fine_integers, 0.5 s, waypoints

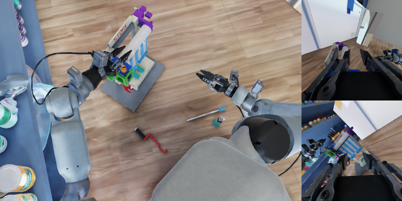R 273 -416 303, 98 16 -9, 5 -71 -70, 49. L 499 -228 475, 3 -97 -22, -98 -8 21, 30. Camera 116 44 1433, 19 -20 -96, -72 -69 0
27273,-41614,30299,-18646,5909,-15917,4913,49877,-22828,47544,15060,-11729,9757,3009

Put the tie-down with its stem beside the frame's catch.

22065,-41807,28027,-19807,4741,-15908,5010,49866,-22834,47547,15072,-11724,9761,3012
